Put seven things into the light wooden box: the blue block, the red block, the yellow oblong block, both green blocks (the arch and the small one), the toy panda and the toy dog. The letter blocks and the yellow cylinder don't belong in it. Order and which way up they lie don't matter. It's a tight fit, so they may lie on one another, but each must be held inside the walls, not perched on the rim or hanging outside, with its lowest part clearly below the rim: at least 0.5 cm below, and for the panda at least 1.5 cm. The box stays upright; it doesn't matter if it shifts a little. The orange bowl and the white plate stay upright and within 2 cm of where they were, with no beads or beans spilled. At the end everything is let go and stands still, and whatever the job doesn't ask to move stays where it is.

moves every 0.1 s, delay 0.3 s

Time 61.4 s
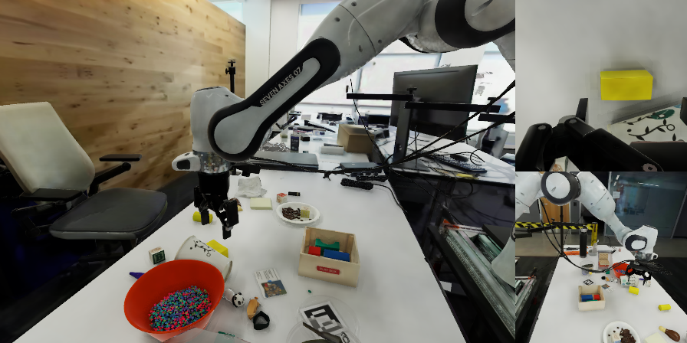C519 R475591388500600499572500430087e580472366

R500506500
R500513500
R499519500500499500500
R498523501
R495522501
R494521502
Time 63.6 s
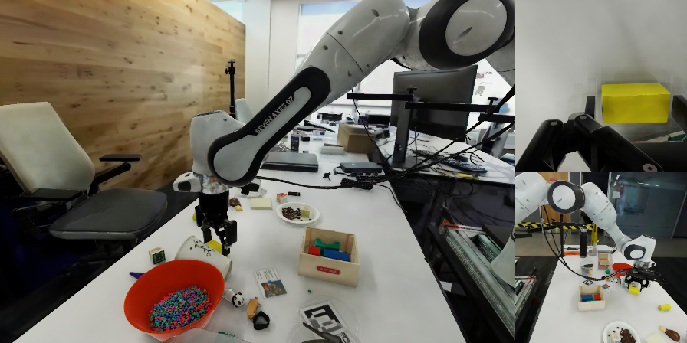C519 R475604389501600499572499431065e576480367

R501500499500500500460
R501500499500500500460
hold
hold
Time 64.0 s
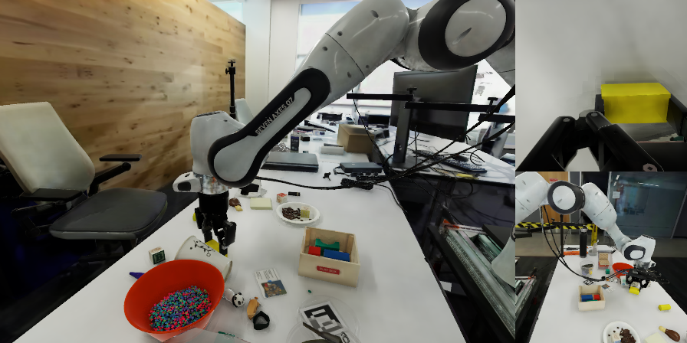C519 R475604389500600499573499431060e576480367

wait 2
R503495499
R504490499
R505484499
R507478498500499500490
R519467495500496500490
R532459493500493499490
R543458490500491499490
R550459488500491499490
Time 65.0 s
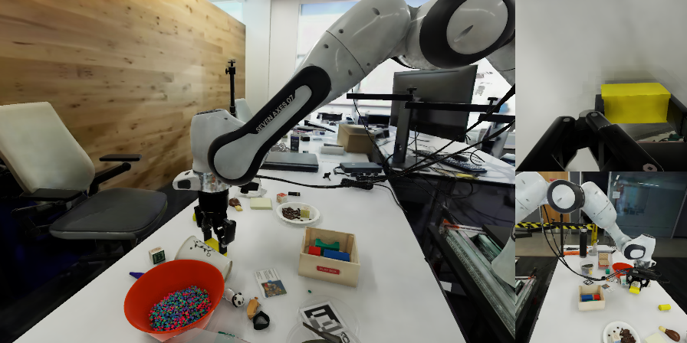C519 R475601389500600499573500432060e578477367

R555463488500491499490
R547471490501493499490
R548475491501493499490
R550478491501492500490
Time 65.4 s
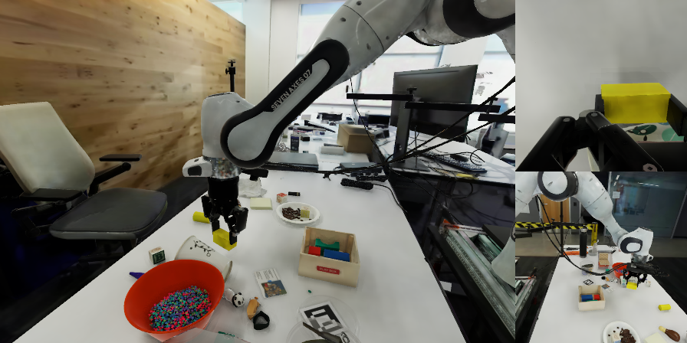C519 R484592386500600498579499439060e584466366

R554478490502491500490
R545480492502492500490
R547481491502492500490
R549482491502491500490
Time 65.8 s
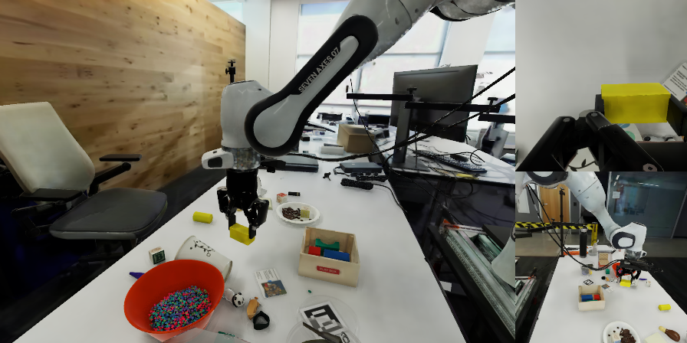C519 R496587384500600498583499444060e592456365

R553483491502490500490
R544485493502492500490
R545486492501492500490
R547487492501492500490
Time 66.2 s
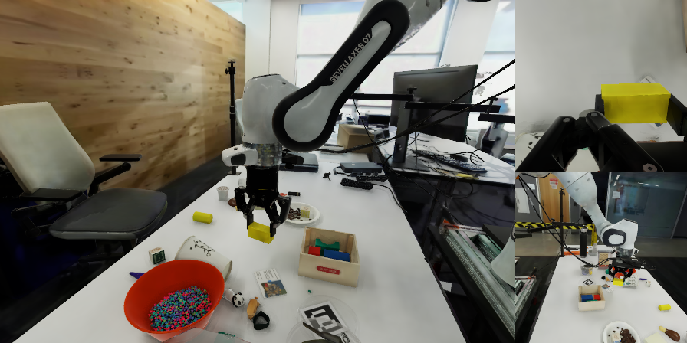C519 R508585381501600498587498451060e600449364

R551489491501491500490
R543490493502493501490
R543491493502492501490
R542492494502492501490
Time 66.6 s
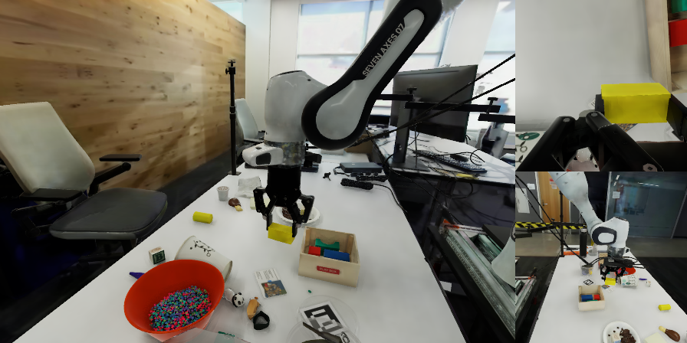C519 R520584378502600498590498457060e608444363

R541493494501492501490
R537493495501493501490
R530492497501494501490
R523494498501495501490
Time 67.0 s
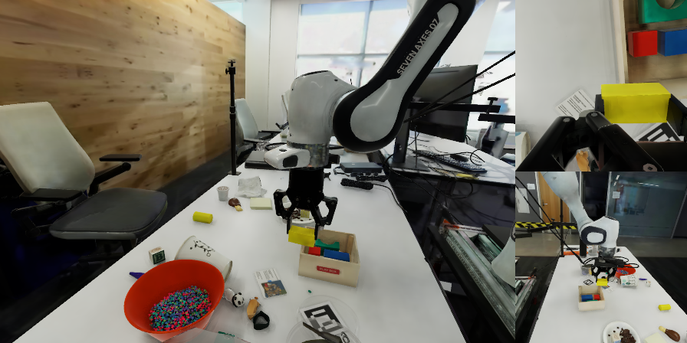C519 R531584375501600498593498464060e615440362

R518495498502496501490
R515497499502496501490
R513498499501497501490
R512498500501497501490
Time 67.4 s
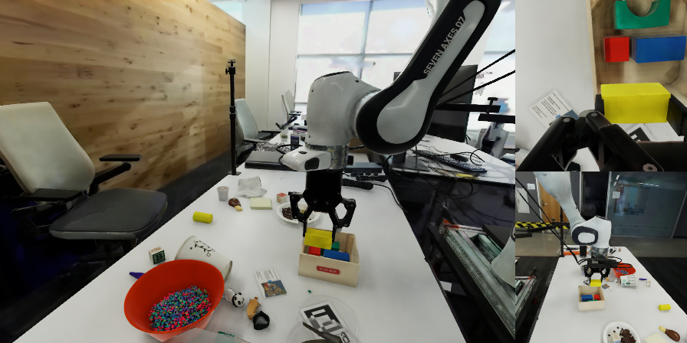C519 R539584374501600498595498468060e620438361

R511498500501497501490
R510498500501497501490
R508497500
R505495501
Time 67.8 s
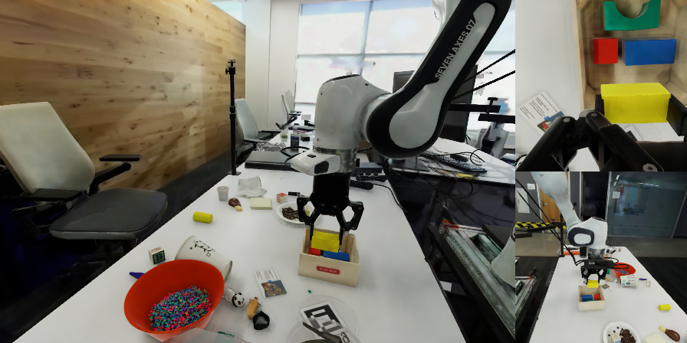C519 R542586373501600498596498470060e621437361

R503494501
R502493501
R501493501
R501493502
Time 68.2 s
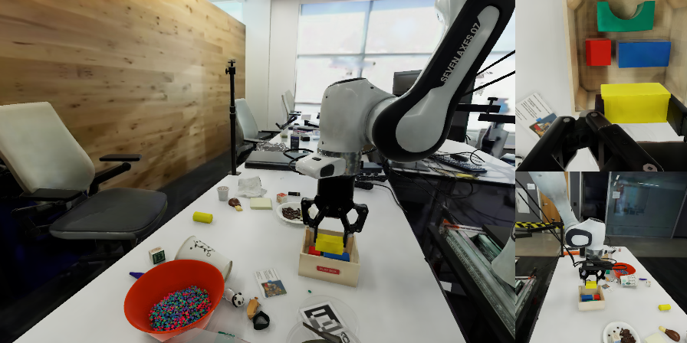C519 R544587373501600499596499472060e622437361

R501494502
R502495502
R502497501
hold
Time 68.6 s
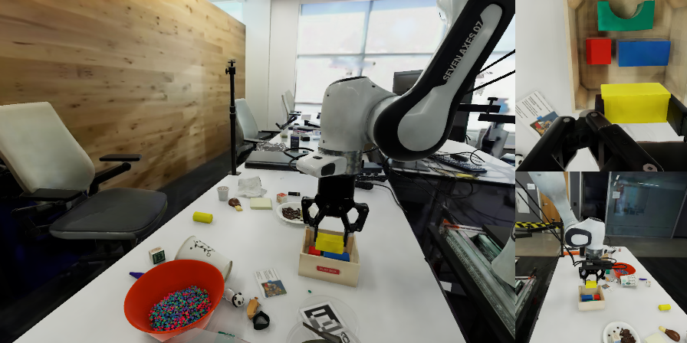C519 R543586373500600499596500472060e623437361

hold
hold
hold
hold
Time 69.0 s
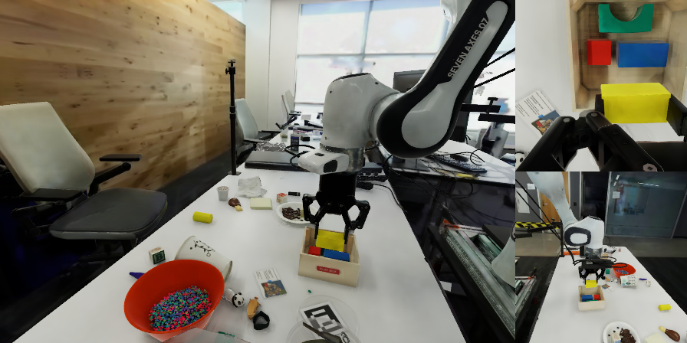C519 R544585373500600499596500473060e624436361

R500509499
R500516498500501498490
R500524498
R498529499
R496532500
R494533500
R492526500
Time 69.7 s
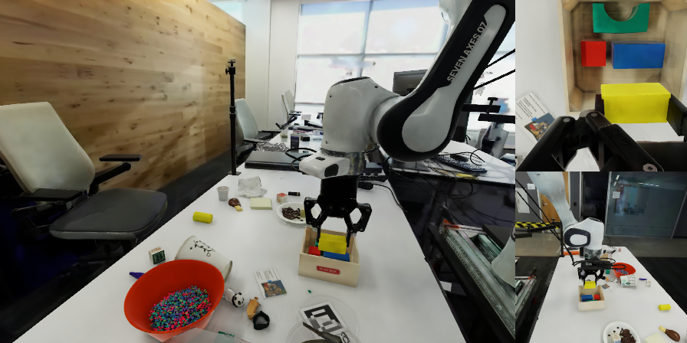C519 R546588373502600499596498473060e622437361

R491523500
R490520501
R490518501
R490517501
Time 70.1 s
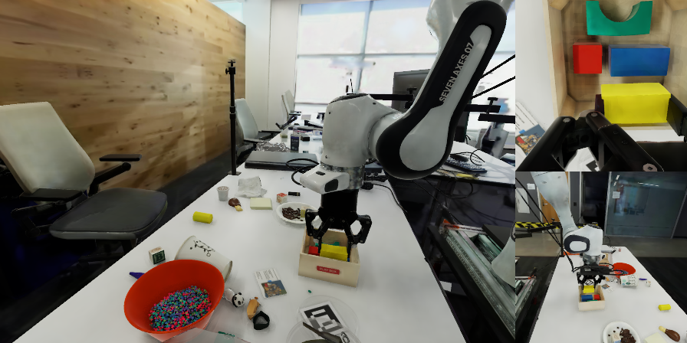C519 R547595372503600499596497473060e616439362

R490517501
R490517501
R490517501
R490517501
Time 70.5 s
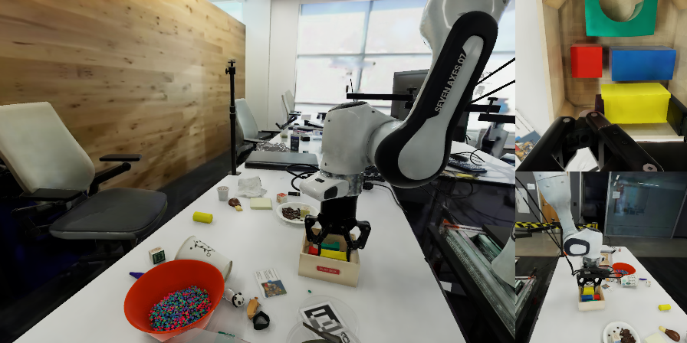C519 R547598372503600499596497473060e613441362

R490514501
R490511501
R490509501
R491507501
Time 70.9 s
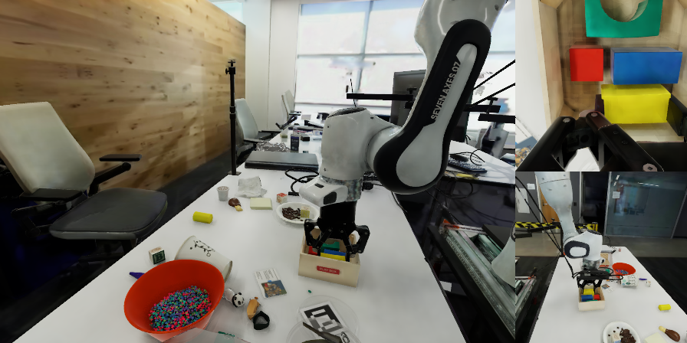C519 R547601373503600499596497473060e610442362

R493507500
R495505500
R497503499500501500514
R499501499500501500507
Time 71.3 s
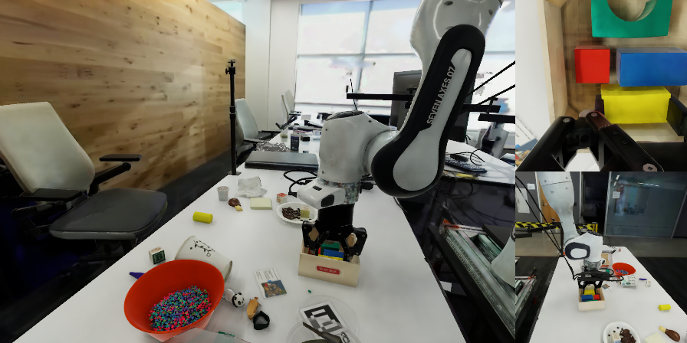C519 R545602373502600500596498473060e608443363

R500499499500500500507
hold
R501499499
R501499499
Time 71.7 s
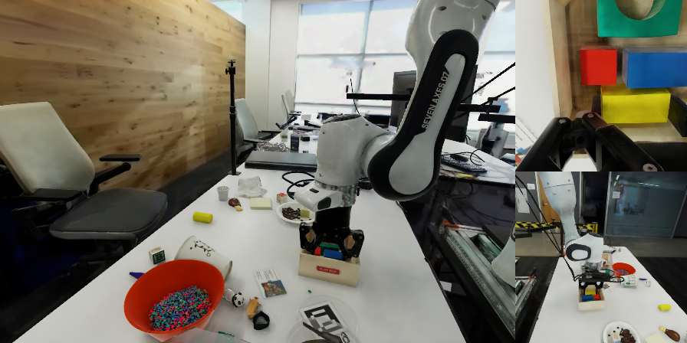C519 R544603373502600500596498472066e607444363

R501499499
R501499499
R501499499
R501499499
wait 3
R502499501
R502499501
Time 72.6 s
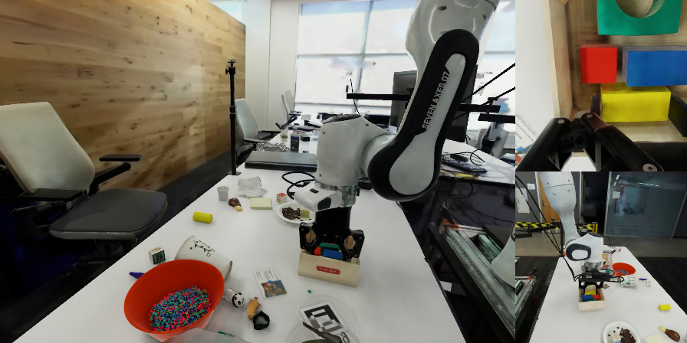C519 R544603372502600500596498472066e607444363

R502499501
R502499501
R502499501
R502499501
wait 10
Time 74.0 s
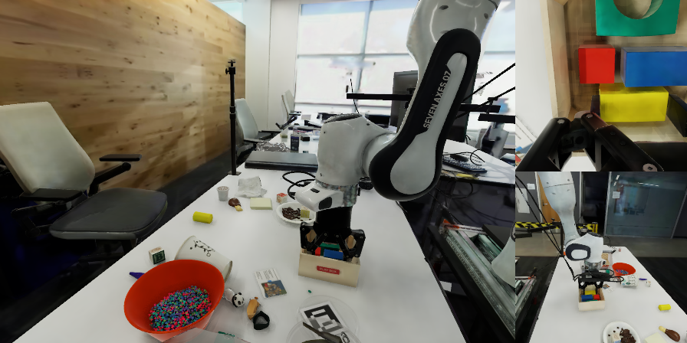C519 R544603373501600500596499473066e608444363

R501495500
R502490499
R503484499
R504480499
R504470499
R504462499
R499461497497509499483
R495462495495517500483
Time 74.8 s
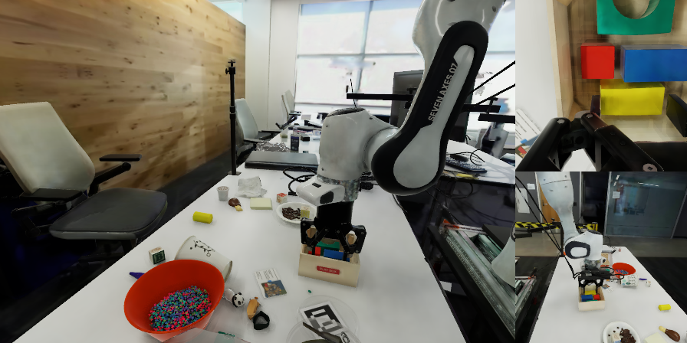C519 R544598373500600500596500473066e612441362

R488471491494523501486
R482479488493526501500
R476486484493527501500
R471491482493527501500
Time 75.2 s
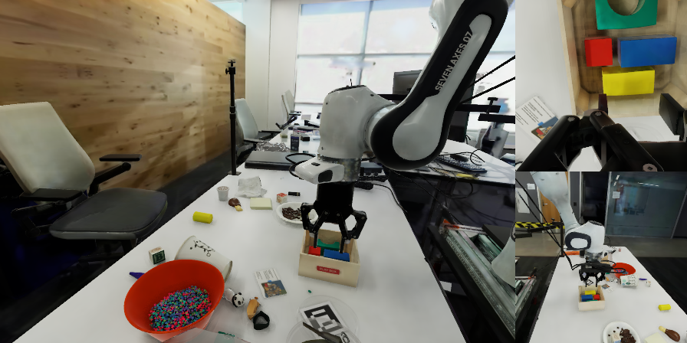C519 R542587372498600496592500462049e620438361

R467494481493528502500
R465497481493528502500
R464500481494528503500
R462503482494528504500
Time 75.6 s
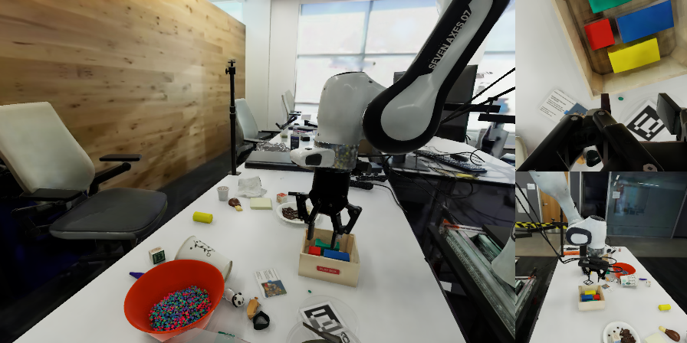C519 R536583368493599490579500439050e622437360

R460506482495528505500
R460507482495529505500
R460508481496529506500
R459508481496529506500
